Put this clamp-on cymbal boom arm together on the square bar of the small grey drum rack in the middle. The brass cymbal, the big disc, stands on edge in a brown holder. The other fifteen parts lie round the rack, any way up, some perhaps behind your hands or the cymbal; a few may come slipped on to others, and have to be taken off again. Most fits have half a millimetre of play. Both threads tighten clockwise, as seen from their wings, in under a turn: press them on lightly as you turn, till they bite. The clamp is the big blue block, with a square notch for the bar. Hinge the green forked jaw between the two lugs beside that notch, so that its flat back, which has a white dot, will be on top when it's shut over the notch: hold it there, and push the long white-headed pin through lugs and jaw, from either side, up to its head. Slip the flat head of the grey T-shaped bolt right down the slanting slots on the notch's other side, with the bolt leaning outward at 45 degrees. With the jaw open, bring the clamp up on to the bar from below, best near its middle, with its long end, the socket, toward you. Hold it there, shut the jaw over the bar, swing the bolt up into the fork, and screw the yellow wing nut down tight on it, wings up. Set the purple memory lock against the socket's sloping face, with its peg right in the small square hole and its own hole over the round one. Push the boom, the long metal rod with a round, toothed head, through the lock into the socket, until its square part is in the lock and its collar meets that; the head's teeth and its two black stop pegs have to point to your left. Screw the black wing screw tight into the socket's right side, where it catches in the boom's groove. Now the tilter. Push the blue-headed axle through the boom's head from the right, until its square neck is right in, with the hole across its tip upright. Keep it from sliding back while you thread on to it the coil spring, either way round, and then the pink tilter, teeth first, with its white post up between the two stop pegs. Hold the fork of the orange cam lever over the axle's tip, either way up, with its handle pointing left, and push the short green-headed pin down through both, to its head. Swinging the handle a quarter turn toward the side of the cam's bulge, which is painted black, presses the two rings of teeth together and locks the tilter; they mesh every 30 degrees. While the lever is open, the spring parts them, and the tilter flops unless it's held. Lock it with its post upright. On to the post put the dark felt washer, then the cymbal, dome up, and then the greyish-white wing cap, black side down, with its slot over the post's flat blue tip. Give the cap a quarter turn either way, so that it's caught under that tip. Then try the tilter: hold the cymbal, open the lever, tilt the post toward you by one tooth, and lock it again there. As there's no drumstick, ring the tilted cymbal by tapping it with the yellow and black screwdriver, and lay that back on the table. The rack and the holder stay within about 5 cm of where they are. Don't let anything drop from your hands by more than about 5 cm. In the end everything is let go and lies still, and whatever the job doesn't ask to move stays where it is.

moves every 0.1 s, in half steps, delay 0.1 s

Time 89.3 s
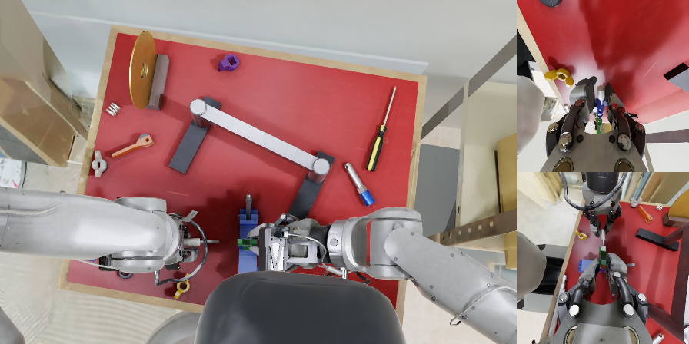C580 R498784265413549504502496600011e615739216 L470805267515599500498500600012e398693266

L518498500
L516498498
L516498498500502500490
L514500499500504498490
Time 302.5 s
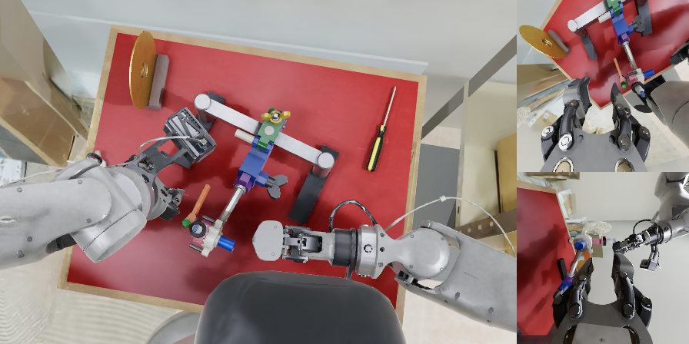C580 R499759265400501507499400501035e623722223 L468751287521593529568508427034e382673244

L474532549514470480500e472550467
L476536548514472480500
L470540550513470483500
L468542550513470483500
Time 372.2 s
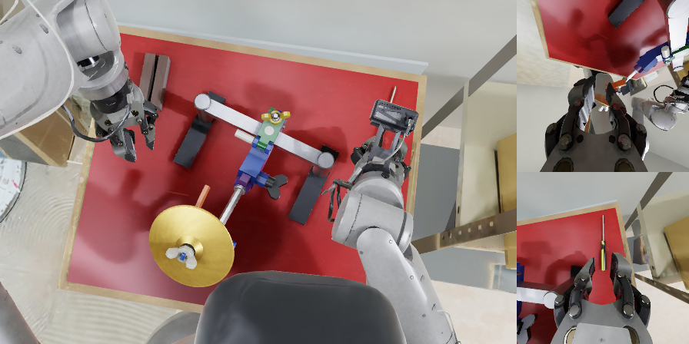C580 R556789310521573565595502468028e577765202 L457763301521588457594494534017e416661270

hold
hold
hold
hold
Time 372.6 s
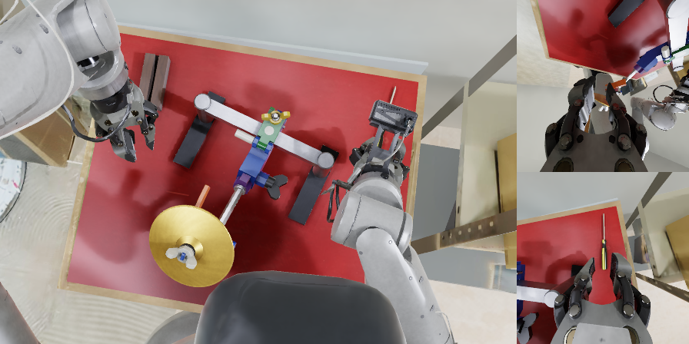C580 R555789309521573565595502467028e576766202 L457763301521588457594494534017e416661270

hold
hold
hold
hold
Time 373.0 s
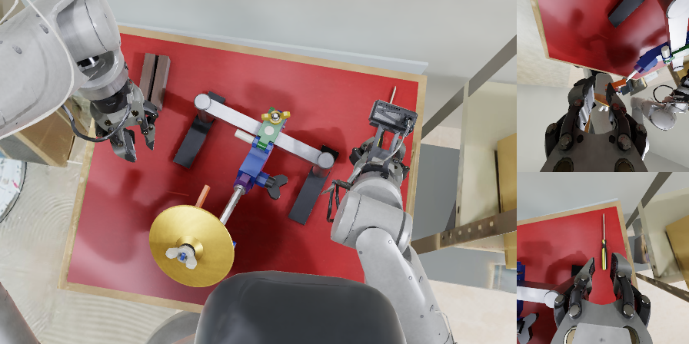C580 R555789309521573565594502467028e576766202 L457763301521588457594494534017e416661270

hold
hold
hold
hold
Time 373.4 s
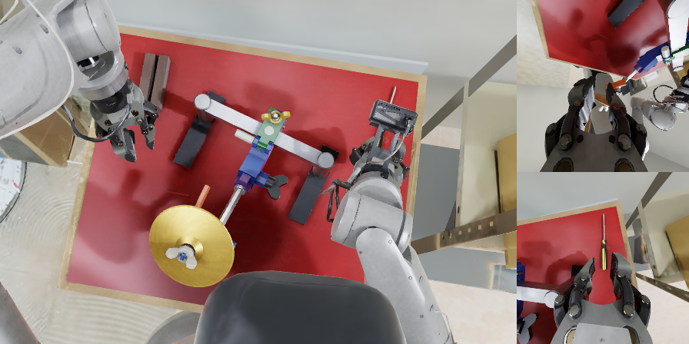C580 R555789310521573565594502467028e576766202 L457763301521588457594494534017e416661270

hold
hold
hold
hold
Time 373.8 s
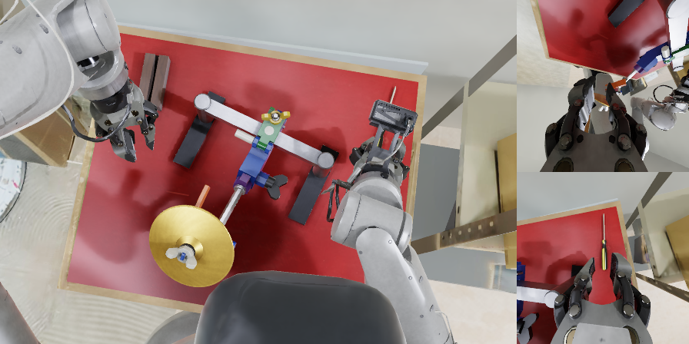C580 R555789310521573565594502467028e576766202 L457763301521588457594494534017e416661270

done
